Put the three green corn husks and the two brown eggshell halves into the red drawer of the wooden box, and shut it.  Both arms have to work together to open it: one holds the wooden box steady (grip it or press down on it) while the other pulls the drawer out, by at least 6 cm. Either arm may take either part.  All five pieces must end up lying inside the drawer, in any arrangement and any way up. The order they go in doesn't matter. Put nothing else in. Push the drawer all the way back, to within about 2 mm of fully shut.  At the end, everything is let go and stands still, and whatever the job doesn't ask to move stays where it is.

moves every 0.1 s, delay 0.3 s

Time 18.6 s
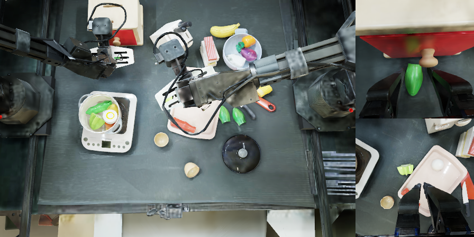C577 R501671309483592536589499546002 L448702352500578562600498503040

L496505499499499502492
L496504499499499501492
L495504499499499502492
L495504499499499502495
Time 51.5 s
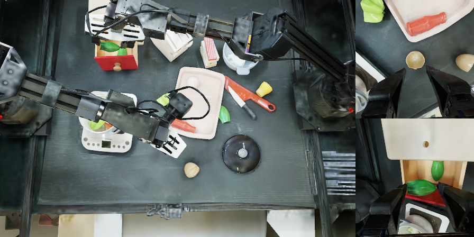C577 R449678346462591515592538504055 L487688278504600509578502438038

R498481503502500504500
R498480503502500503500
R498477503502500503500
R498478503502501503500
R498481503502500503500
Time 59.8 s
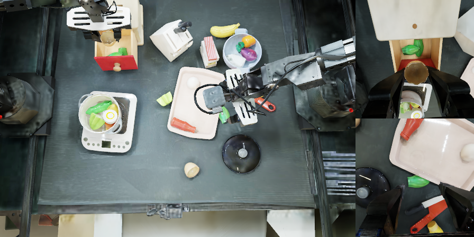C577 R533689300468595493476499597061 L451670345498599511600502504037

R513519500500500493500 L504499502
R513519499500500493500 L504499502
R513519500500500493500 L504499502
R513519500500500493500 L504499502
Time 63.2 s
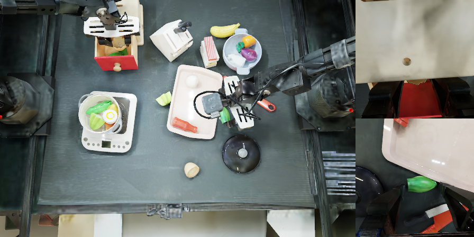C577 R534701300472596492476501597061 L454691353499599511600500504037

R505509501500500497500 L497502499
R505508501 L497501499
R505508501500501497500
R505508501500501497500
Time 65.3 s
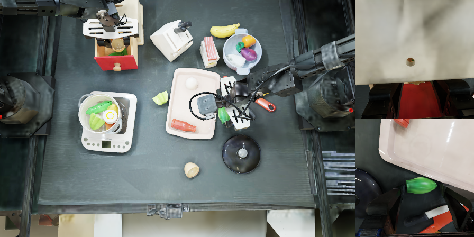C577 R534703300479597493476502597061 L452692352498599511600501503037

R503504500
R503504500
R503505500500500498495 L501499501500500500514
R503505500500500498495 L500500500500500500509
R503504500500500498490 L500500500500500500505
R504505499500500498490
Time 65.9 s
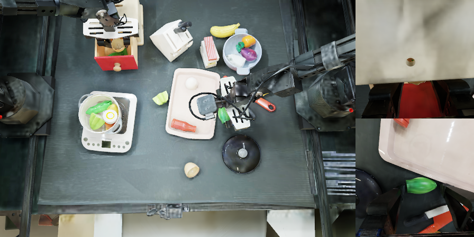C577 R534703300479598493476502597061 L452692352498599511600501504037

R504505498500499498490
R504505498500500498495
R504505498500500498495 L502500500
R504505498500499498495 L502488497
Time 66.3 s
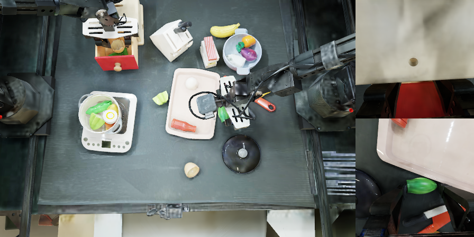C577 R534703301479598494476501597055 L452692352498599511600502504046

R504505498500499498505 L502475492
R504505498 L502458492
R504505498 L504448492
R506496498 L503452477500509499500
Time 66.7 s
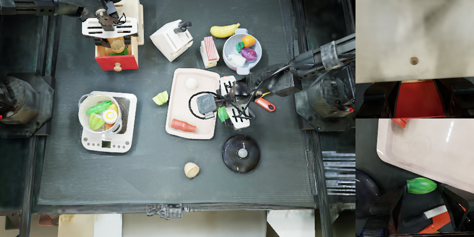C577 R534703301479598494477501597055 L452690352498599511600502504046

R508488498 L502460461500517499500
R504471499500500499500 L502476442500526499500
R499459500499501499500 L499489431500531500500
R486447504499505500500 L496498427499533501500
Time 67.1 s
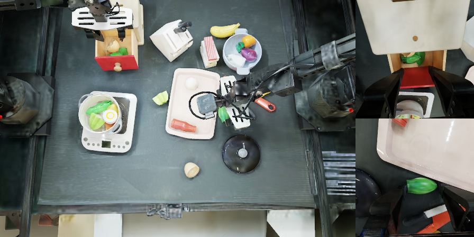C577 R535702301480598494477502597055 L451675348498599511600502500046

R476441508498508500500 L495500426499534501500
R464443514497514500500 L495501427499534501500
R456446518496518501500 L495501426500534501500
R447459522494525501500 L495501426500534501500
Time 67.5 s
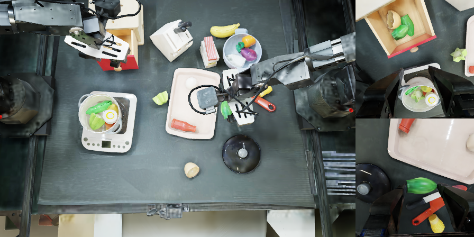C577 R534690301481598493478503598055 L452670328503599511595501469046

R441470524493529501500 L495501426500534501500
R437478526492532501500 L505503430500536501500
R435481526492533502500 L516504432500538501500
R436484529492535504500 L537508442500539501500
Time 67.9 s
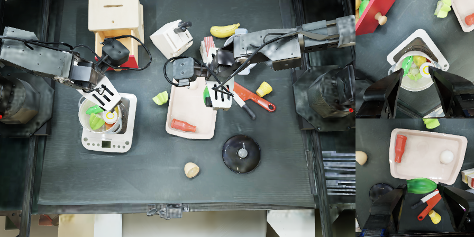C577 R517671307479597493504508600055 L451669300507599508571501430046

R436486533493536505500 L550510451500539501500
R440490536493537506500 L561512461500537501500
R443493538494538507500 L565512465499535501500
R447495540495538509500 L566512467499535500500
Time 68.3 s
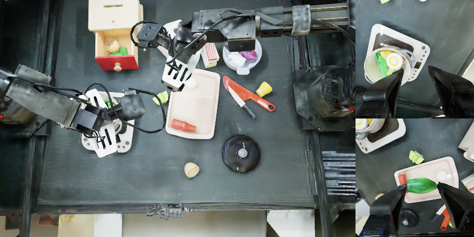C577 R495666315474596494546518587055 L459671279509599504530501405046

R449496541497537509500 L567512469499535500500
R450497542497537510500 L564514472499532500500
R451497542497537510500 L559517475499529501500
R453502540498532508500 L551521479499525500500
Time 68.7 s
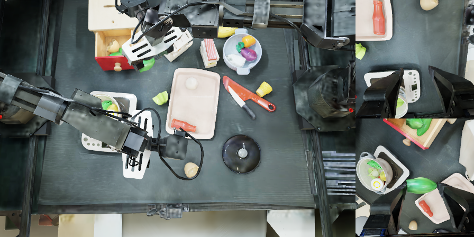C577 R475665327466594500579528554055 L481675268509600499484501401046

R456505540499527507500 L544523482499521500500
R467509531500516505500 L535521485499517500500
R476509523501507503500 L528518487499513500500
R487503514 L518509491499507499500
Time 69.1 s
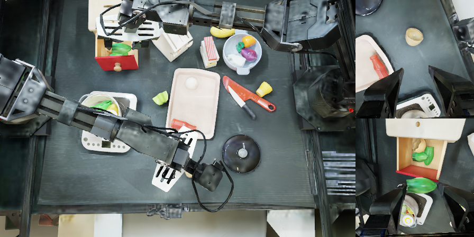C577 R458668340461591512592538513055 L500682261507600496449500414046

R494495508 L510502496499503499500
R497490503 L505497497
R498490503 L503496497
R499490503 L502496498
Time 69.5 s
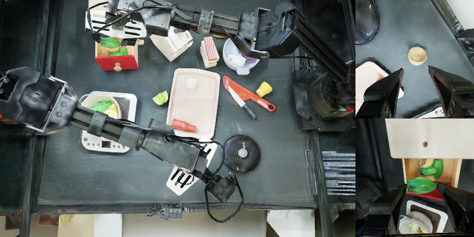C577 R450674346461591515592539504055 L508689258505600495438500422046

R499490503 L503496498
R499491502 L502496498
R499491502 L503496497
R499491503 L503496498
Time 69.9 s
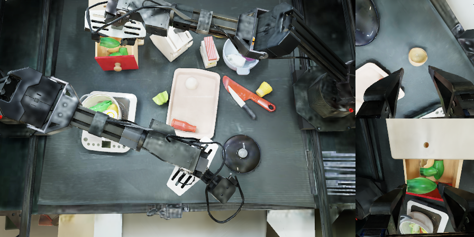C577 R450674347461591516592539504055 L508689258506600495437500422046

R499491503 L503497498
R499491503 L502497498
R499491502 L503497498
R499491502 L502497498
R499492502 L502497498
R499492502 L502497498
R499492502 L502497498
R500493502 L502497498
R500493502 L503497498
R500493502 L502497499
R500493502 L501498499
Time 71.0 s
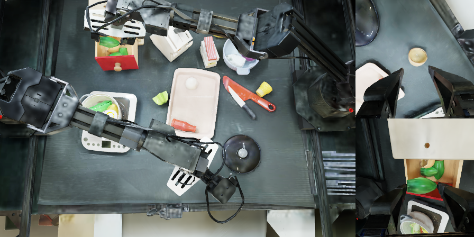C577 R450673347460590516592540504055 L508689258506600495437500422046

R500493502
R500493502
R500493502
R500493502
R500493502
R500493501
R499493500
R500494500
R499494500
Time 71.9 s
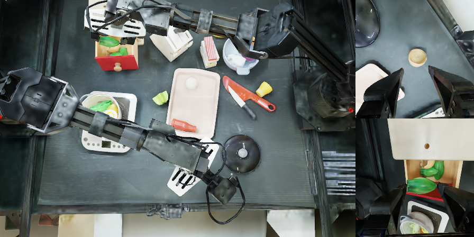C577 R450673347460590516592540504055 L509688257506600494437500422046

R497506499 L502508498500500500516
R495516499 L503516495500500500516
R495525498 L502521495500500500510
R496532496 L501522496
R497533496 L499521497
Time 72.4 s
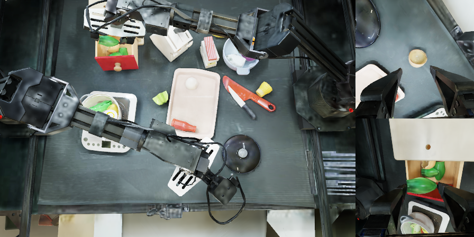C577 R449673347460590516591540504055 L509688257506600494437500422052

R498530496 L497522497
R499522496 L496523498
R500516495 L496522498
R501513495 L496516499
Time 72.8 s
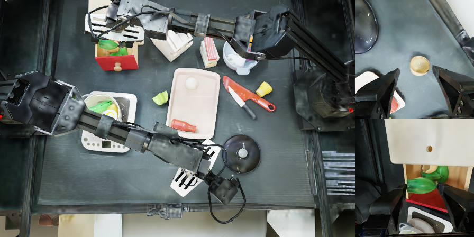C577 R447678348458589517591542504055 L511694257508599494437500422061

R501511495 L495510498
R501509495 L495506498
R501508495 L495506498
R501509495 L496504499
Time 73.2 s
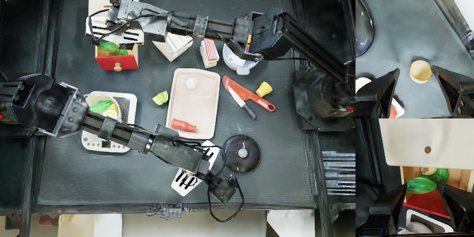C577 R447682348458589517591542504055 L511699257508599494437500422061

R501508495 L497504499
R501509495 L497504498
R501509495 L497503498
R501509495 L497502498
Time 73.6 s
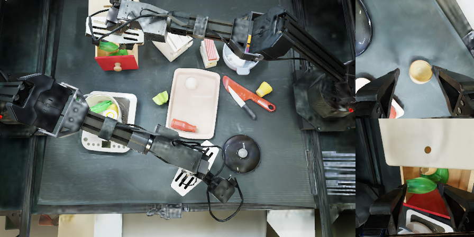C577 R447682348458589517591542504055 L511700257507600494437500422061

R501508495 L497502498
R501508495 L497502498
R501508496 L497502498
R501508495 L497502498
R501508496 L498502498
R501508496 L499501498
R501508496
R501507495
R501507496
R501507496
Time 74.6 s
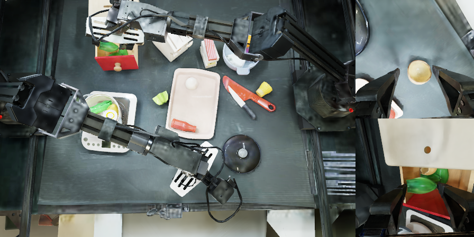C577 R447682348458589517591542504055 L510701256507600494437500422061

R501507496
R501507496
R501507496
R502507495
R504509495
R506511495
R504506495
R502500496
R502499497
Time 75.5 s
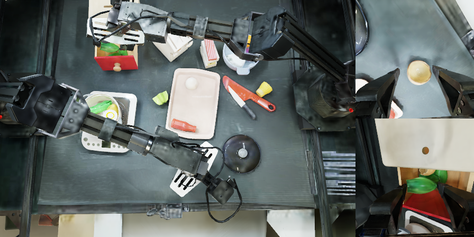C577 R447684348459590517591541503055 L510701256507600494437500422061

R503499498
R502499498
R503500498
R503500498
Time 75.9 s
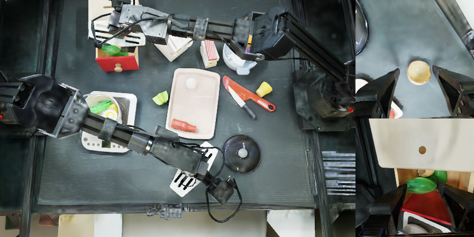C577 R448685347459590517591541504055 L510701256507600494437500422061

R502499498
R502499498
R502499498
R502499498
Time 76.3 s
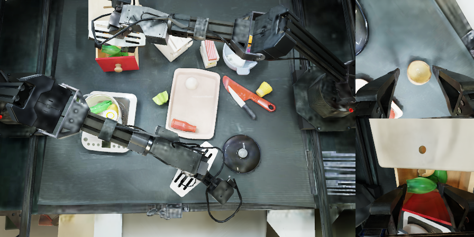C577 R448685347459589517591541504055 L510701256507600494437500422061

R502499498
R502499498
R502499498
R502499498
R502499498
R502499498
R502499498
R502499498
R502499498
R502499498
R502499498
R502499498
R502499498
R502499498
R502499498500500499514 L500499500500500500495
R502499498 L500500501500499500495
R502499498 L500500500500500500492
R502500498 L500500501500500500492
R502500498 L500500500500500500492
